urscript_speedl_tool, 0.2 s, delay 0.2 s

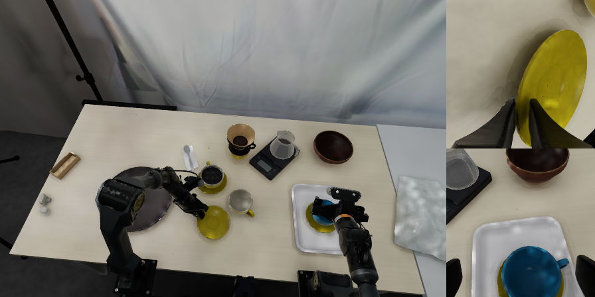R 374 832 346, 14 68 72, 98 0 -19, 99. L -72 986 362, 48 85 -24, 75 -53 -39, 12. Camera 1023, 1 83 56, 100 -2 0

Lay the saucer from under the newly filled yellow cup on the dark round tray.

speedl(in_tool([0.000, 0.000, 0.000, 0.00, 0.00, 0.00]), a=5) # right
rq_move(0) # right
speedl(in_tool([0.001, 0.087, -0.057, 0.01, 0.01, 0.00]), a=5) # left
rq_move(255) # left
